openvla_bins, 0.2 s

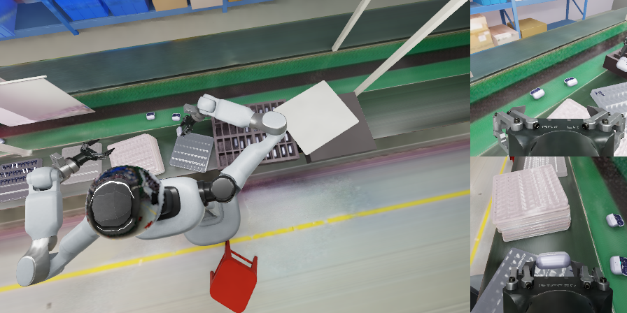R -329 -157 1102, -66 33 68, -15 -94 31, 58. L -700 -72 995, 39 -58 71, 88 47 -10, 102. Camera 1221, 0 -24 -97

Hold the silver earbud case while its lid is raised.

128 128 128 128 128 128 121 165 101 141 130 135 156 255
